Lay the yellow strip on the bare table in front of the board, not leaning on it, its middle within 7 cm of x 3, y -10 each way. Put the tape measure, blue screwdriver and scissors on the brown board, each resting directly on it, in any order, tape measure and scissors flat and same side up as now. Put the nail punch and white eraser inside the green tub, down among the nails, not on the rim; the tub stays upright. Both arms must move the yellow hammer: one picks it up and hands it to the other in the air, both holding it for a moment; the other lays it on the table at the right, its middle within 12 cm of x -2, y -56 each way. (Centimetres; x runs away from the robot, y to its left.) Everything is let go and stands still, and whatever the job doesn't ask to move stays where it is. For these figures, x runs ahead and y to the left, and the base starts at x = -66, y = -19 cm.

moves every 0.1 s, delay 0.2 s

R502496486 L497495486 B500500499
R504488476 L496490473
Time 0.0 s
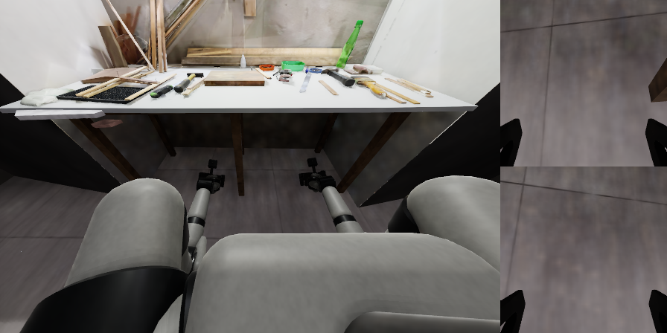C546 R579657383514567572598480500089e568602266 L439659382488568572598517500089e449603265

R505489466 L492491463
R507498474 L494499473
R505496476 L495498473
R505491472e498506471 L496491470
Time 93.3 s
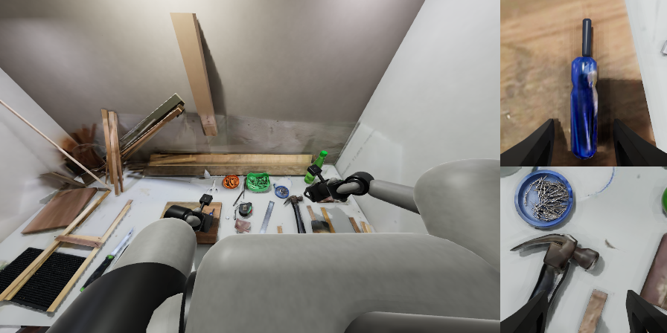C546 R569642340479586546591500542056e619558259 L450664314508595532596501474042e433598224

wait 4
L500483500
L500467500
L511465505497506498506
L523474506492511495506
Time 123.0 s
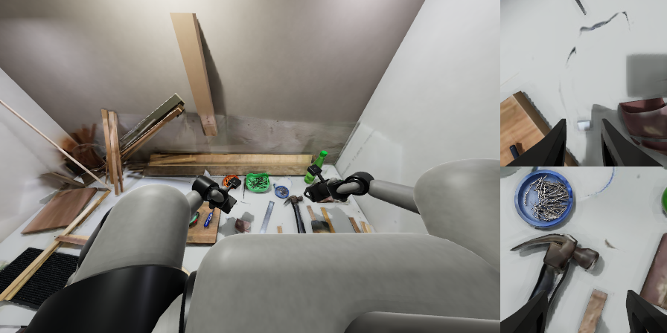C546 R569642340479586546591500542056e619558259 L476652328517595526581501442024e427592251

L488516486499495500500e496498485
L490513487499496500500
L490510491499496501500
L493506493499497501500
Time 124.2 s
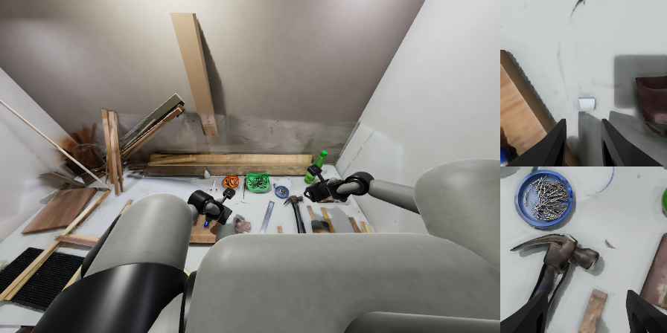C546 R569642340479586546591500542056e619558259 L471663322515596526586500449024e427593244

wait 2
L501502501499500501500
L502505502498500502500
L502504502498500502500
L500503502498500502500
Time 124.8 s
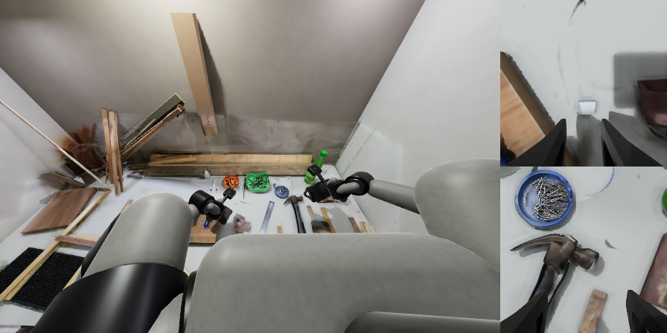C546 R569642340479586546591500542056e619558259 L471664322514596525586501449024e427593245

L499504502497500502500
L500504501
L500504502
L501506501499500501500
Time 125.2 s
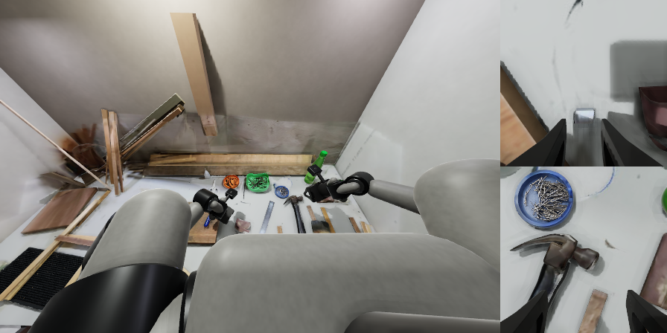C546 R569642340479586546591500542056e619558259 L472666323513597522586501449024e429594248

L500505500e507505501
L502503501e506505500
L502505500
L501506499
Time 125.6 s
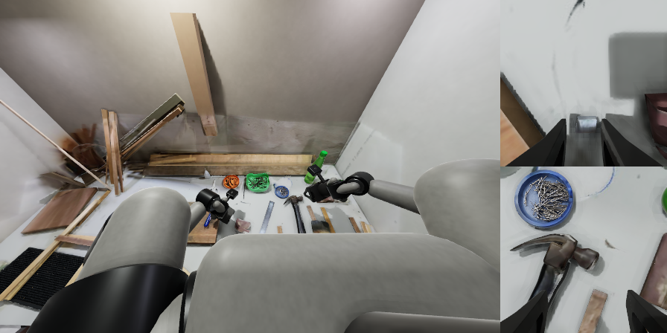C546 R569642340479586546591500542056e619558259 L472668324512597522586501448024e430595249

L500505498
L501502499
L500502500
L500503499
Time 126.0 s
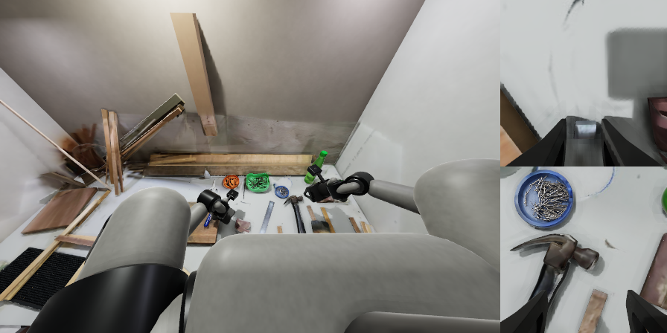C546 R569642340479586546591500542056e619558259 L472670324511597521586501449024e431596249

L501502499
L500501500
L500502500
L500500500
